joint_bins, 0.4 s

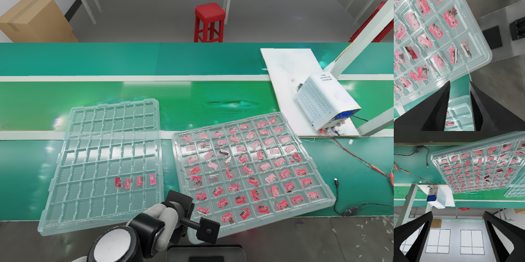R joints 50 78 112 -142 17 -67 -87, 280 -248 354, 58 -2 -81, 1 100 -2, 89. L joints -46 60 -73 -124 -10 29 -48, 351 92 100, 6 -27 -96, -94 31 -14, 31. Camera 333 64 615, 49 -1 -87, 0 -100 1

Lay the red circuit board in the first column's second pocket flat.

128 128 128 128 128 128 128 252 138 120 132 143 121 106 134 71
